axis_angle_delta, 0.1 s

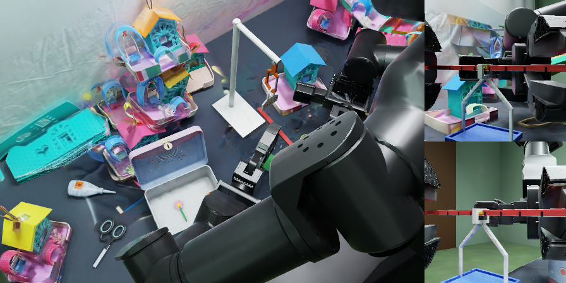R 113 -1 131, -36 93 1, 0 1 -100, 28. L 253 -2 131, 28 -96 0, 0 0 -100, 4. Camera -22 469 1084, 33 -33 -89, -70 -71 0

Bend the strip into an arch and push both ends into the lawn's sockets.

right position: -0.1 0.1 0.0; rotation: -0.01 0.78 -0.63 0.2; gripper: 2.4
left position: 0.0 0.0 0.0; gripper: 0.0
